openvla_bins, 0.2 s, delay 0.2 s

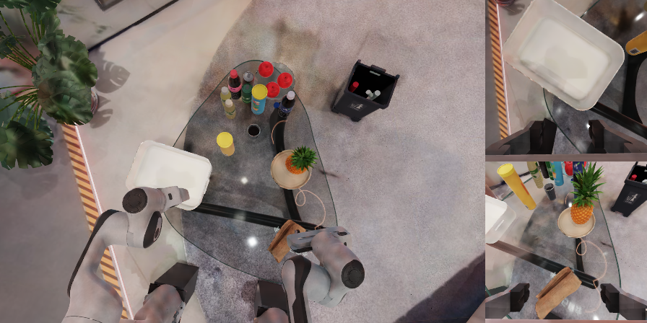R 244 252 928, -14 -14 98, 98 -14 12, 78. L -294 158 983, 1 18 98, 96 -29 4, 49. Camera 1234, -2 -16 -99

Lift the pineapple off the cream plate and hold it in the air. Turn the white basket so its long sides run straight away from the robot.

136 111 136 141 121 115 255 127 109 140 128 124 108 159
